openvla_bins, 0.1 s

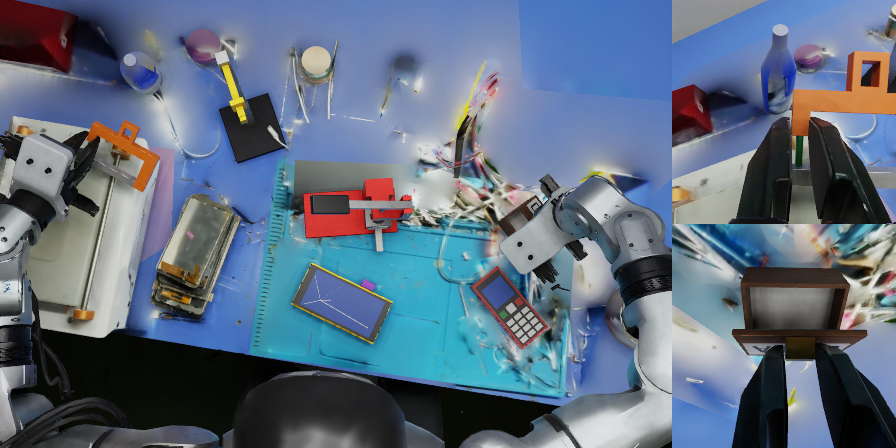R 286 -1 798, 4 10 99, -59 -80 11, 16. L -307 -103 726, 32 -75 58, 86 49 15, 10. Camera 873, 1 -14 -99

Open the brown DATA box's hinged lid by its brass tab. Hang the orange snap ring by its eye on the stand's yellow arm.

129 127 127 124 123 129 0 132 128 129 134 129 128 0
